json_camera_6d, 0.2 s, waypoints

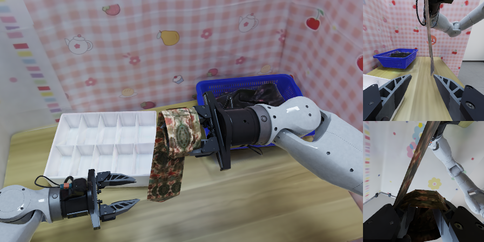R -18 22 492, -95 9 -30, 19 93 -32, 29. L -122 174 701, 95 -9 30, 26 75 -61, 49. Camera 800, 0 -63 -78
{"right": {"position": [-0.018, 0.022, 0.492], "rotation": [-0.250, 0.364, 0.897, 0.194, 0.927, -0.322], "gripper": 0.029}, "left": {"position": [-0.122, 0.174, 0.701], "rotation": [0.166, -0.657, -0.735, 0.263, 0.748, -0.609], "gripper": 0.049}}

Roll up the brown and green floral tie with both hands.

{"right": {"position": [-0.018, 0.021, 0.492], "rotation": [-0.250, 0.363, 0.898, 0.193, 0.927, -0.321], "gripper": 0.034}, "left": {"position": [-0.122, 0.174, 0.701], "rotation": [0.165, -0.657, -0.736, 0.264, 0.748, -0.609], "gripper": 0.050}}
